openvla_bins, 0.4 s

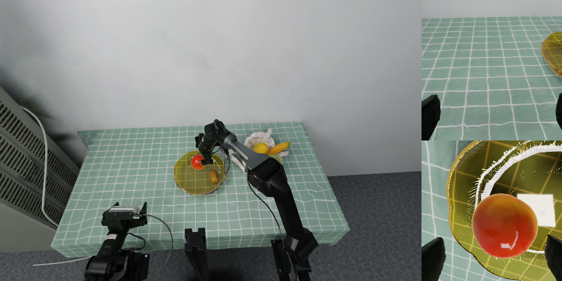R -44 69 959, -28 48 83, 26 87 -42, 87. L -295 243 761, 2 -47 88, 100 -1 -3, 100. Camera 889, 0 -62 -78

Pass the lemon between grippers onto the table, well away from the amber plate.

191 95 90 170 92 67 223 128 128 128 128 128 128 255
